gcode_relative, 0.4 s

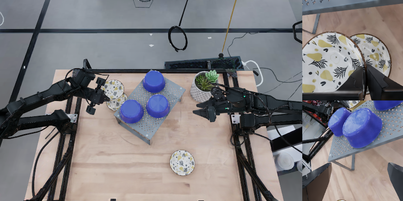R 30 -190 233, 10 89 -45, 68 -39 -62, 66. L 125 235 125, 11 -64 -76, -86 32 -40, 4. Camera -300 -5 1033, 42 2 -91, 1 -100 -1

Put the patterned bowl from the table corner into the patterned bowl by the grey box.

T1 G91 G1 X0.0 Y0.0 Z0.0 A0.0 B0.0 C0.0 S66.2
T2 G91 G1 X-24.2 Y-11.2 Z-29.7 A0.0 B0.0 C0.0 S0.0
